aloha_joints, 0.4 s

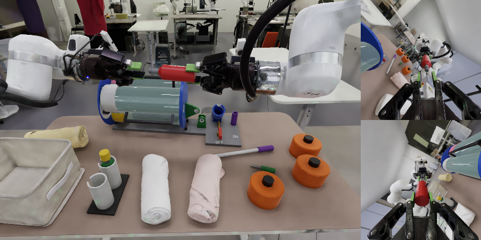R joints 58 -29 -34 -143 97 130 -63, 431 -63 359, 19 98 0, 44 -8 -90, 43. L joints -63 -4 56 -123 -84 89 60, 460 82 360, -20 -98 -1, -46 8 89, 34. Camera -94 -39 568, 82 1 -57, 0 -100 -2
[-1.100, -0.071, 0.976, -2.143, -1.470, 1.557, 1.043, 0.39, 1.019, -0.500, -0.595, -2.494, 1.702, 2.275, -1.092, 0.49]

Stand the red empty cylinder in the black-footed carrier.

[-1.121, -0.090, 0.934, -2.145, -1.477, 1.632, 1.028, 0.40, 1.019, -0.500, -0.595, -2.494, 1.700, 2.275, -1.091, 0.04]
